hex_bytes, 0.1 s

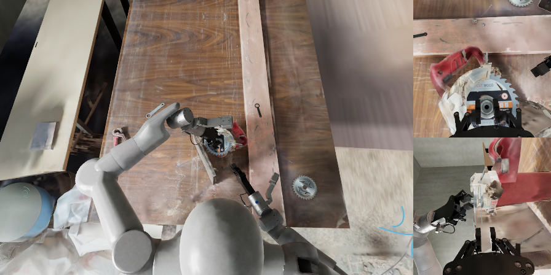R 118 1010 278, -52 0 86, 1 100 0, 14. L 49 970 390, 58 82 2, 3 0 -100, 20. Camera 1187, 0 92 38, 100 0 0

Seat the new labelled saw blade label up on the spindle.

800800800800800800CD38077F7804800800800DB4
